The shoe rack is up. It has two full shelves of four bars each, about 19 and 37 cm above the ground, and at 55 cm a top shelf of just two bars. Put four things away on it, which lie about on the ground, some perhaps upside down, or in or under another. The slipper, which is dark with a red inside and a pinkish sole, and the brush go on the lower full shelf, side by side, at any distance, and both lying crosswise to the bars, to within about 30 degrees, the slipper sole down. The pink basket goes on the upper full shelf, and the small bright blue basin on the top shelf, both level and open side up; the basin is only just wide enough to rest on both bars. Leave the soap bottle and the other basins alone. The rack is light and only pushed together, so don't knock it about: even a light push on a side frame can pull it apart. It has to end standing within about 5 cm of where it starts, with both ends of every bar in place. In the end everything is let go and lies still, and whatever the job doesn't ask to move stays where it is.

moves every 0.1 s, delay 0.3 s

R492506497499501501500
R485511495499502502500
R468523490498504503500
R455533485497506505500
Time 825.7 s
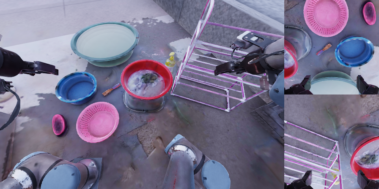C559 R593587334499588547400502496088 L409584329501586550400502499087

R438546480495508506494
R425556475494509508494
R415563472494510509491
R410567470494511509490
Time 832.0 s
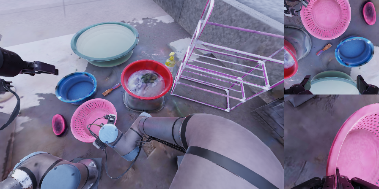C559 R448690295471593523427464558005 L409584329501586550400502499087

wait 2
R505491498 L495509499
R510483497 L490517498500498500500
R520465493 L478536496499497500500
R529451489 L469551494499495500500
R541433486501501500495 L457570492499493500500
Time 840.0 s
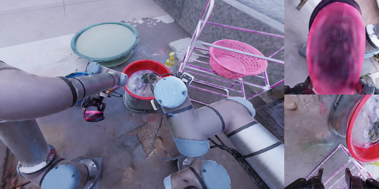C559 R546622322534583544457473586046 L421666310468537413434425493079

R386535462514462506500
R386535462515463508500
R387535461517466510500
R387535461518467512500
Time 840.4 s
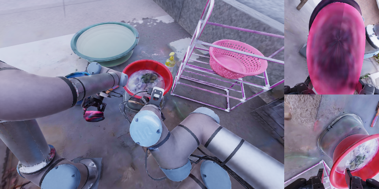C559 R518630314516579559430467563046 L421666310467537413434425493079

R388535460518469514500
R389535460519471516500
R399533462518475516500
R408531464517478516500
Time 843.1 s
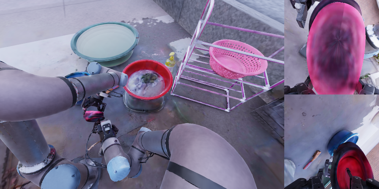C559 R446658304451548573425435493046 L421666310467537413434425493079

R499501502500500500469 L500500501500500500514
R500501501500500500480 L500500501500500500509
R500501501500500500480 L500500501500500500509
R500501501500500500480 L500500501500500500509
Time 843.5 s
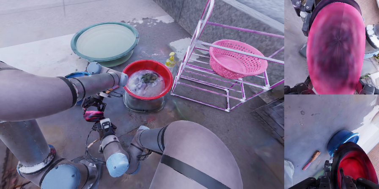C559 R444659306451547573425434492020 L421666310467537413434425493079

L500500501500500500509
hold
hold
hold
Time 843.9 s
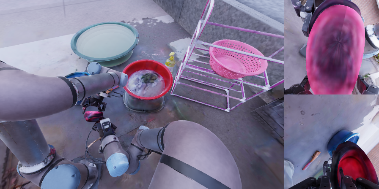C559 R444659306451547573425434492019 L421666310467537413434425493088

L503496508
L506493515
L512486531
L517481545
R508495503499503503490 L519480552508492505493
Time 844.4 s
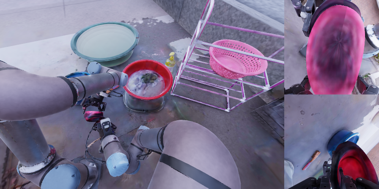C559 R444659307451547573425434492018 L421666311467537413434425493087

R516491506497506506490 L520481555516484509493
R533482512495512512490 L517488552524476514486
R547474517493517517490 L514494548529470516486
R565467523491525524490 L511501549532466518484
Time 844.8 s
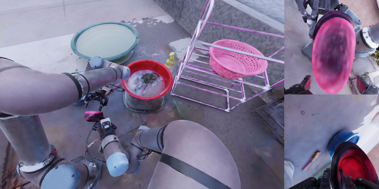C559 R445660307451548573425434493018 L425662321468538413435425491087

R580461528489530529490 L508506551534464518488
R592459531489535533490 L506515558535462518488
R599459533489537535490 L504523565535462518492
R604462534490539537490 L500534573534460517495
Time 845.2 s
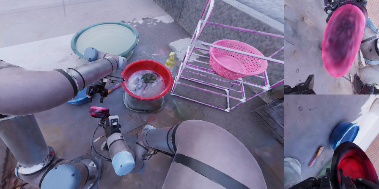C559 R455655311455546577434425506018 L428661332482554418450423461075

R607465535491541537490 L496543579534460516500
R609470535494542537490 L492550578533459515500
R611474535495543537490 L489556576533458515500
R613482535498543536490 L486559570532457514500
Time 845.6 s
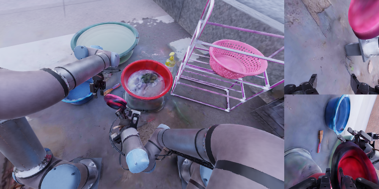C559 R478645319467543584463412530018 L429666348496574433479434428066

R614487534500544535490 L484561566532457514500
R614493534501545534490 L482561560531457513500
R614498533502545533490 L480561556531458513500
R614504532503546533490 L481555549528462511500
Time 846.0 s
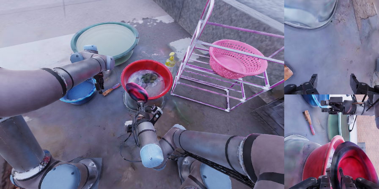C559 R504639327486540590504409541018 L427680366504590457515456411066

R614509530503546532490 L482550542525465510500
R613516528503546532490 L485540533520472508500
R612521526502546532490 L488532525516478506500
R610530525501545532490 L492521516510485504500
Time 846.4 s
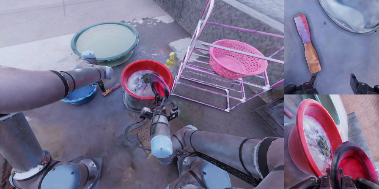C559 R532639336510539591543415532018 L423694381504598483549483414066

R608538524500544533490 L496513509506491502500
R603541532502539534490 L498507504503495501500
R599543541503535535490 L500504501
R592539555506528535490 L501502500
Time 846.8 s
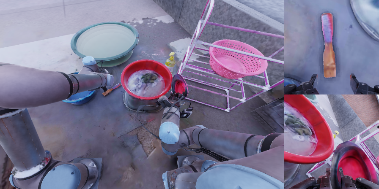C559 R558644343533544584571430508018 L419702388501600498566498424066

R587536566508523535490 L501502499
R580531575510518534490 L501501499
R576527581512514533490 L501501499
R566521578512511530490 L501501499
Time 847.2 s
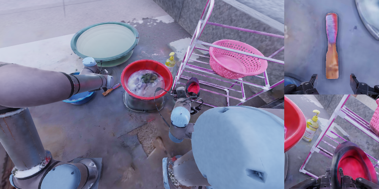C559 R582654353542553573587454483018 L419703389500600500568500427066

R558517573512508527490 L501501499
R545513560510505521490 L501501499
R535509548508504516490
R523506532506502511490
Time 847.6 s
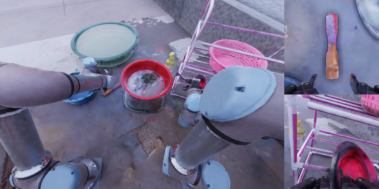C559 R600661371537558573593481468018 L419703389500600500568500427066

R514503520504501507490
R508501511502501504490
R504500506
R502500503
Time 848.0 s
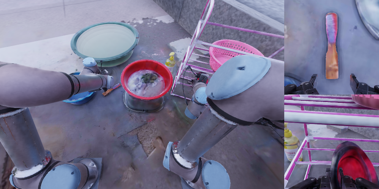C559 R609663383531558576593497464018 L419704388500600500568500427066

hold
hold
hold
hold
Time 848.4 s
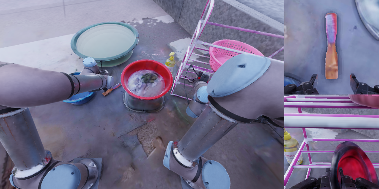C559 R611664385529558576593500464018 L419704388500600500568500427066

R502503504 L500507501
R503507508 L501515503
R504510512 L501529505500499501500
R504512514 L501541507
R503510512 L501546507500499502500
R502507508 L501548505
R501504505 L500542504
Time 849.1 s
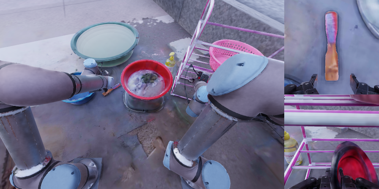C559 R611665387530558576593501464018 L419707389500600499568500427066

R500502502 L500536502
R499500501500500499528 L500526502500500500460
R499499500500500499528 L500517501500500500460
R499499500500500499528 L500510501500500500460
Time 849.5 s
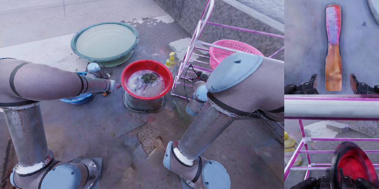C559 R612667389530558576593501464018 L419718390499600499569500427066

R499499500500499500528 L500505501
R499499500500499500520 L500503501500500500460
R499499500500499500505 L500501501500500500460
R497494492 L500491501500500500463
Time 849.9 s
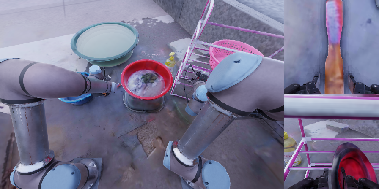C559 R612667389530558576593500463033 L420723390498600499569500427050

R494488485 L500481501500500500463
R489482470 L500459500501500499463
R484477457 L501438502503500499490
R473477439501498499500 L504416503513501494490
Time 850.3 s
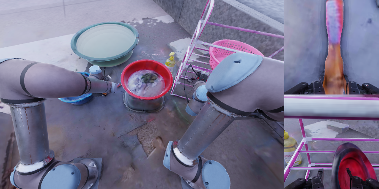C559 R612667389529558576593500464046 L420723390498600499569500427037

R463479424501496498500 L506400504522502490490
R446473423501487493506 L511388504532505486490
R431468427501479489506 L514380504539508483490
R418459445501468483513 L520377499540515486490
